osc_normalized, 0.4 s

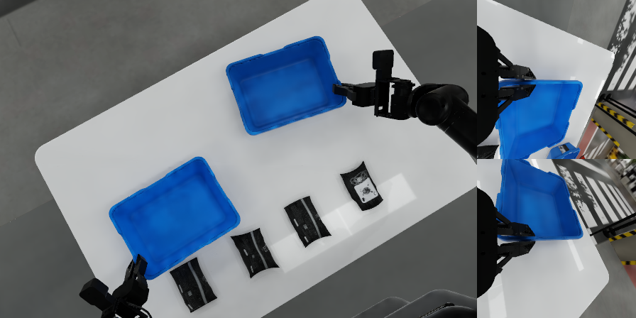R 560 -344 64, 60 19 -78, -18 -91 -36, 12. L 395 420 69, 57 -26 -78, 6 -93 36, 12. Camera 365 109 1167, 13 -7 -99, -48 -87 0

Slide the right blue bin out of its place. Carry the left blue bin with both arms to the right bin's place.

[0.188, 0.209, 0.000, -0.014, 0.001, 0.080, 1.00, -0.031, -0.033, 0.001, -0.001, -0.003, -0.041, 1.00]
